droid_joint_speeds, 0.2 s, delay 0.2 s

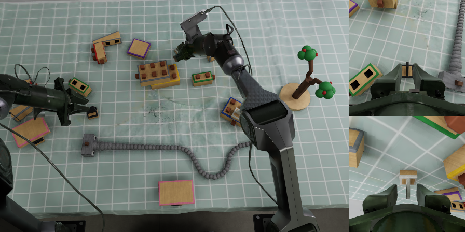R joints 18 142 -120 21 36 -31, 585 -61 43, 53 38 -76, -59 80 -1, 32. L joints 14 109 -68 -47 65 -65, 367 244 71, 16 -63 -76, -97 -24 0, 19. Camera 3 -12 856, 38 -1 -93, -3 -100 0

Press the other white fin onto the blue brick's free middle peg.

[0.00, 0.00, 0.00, 0.00, 0.00, 0.00, 0.68, 0.00, 0.00, 0.00, 0.00, 0.00, 0.00, 0.81]
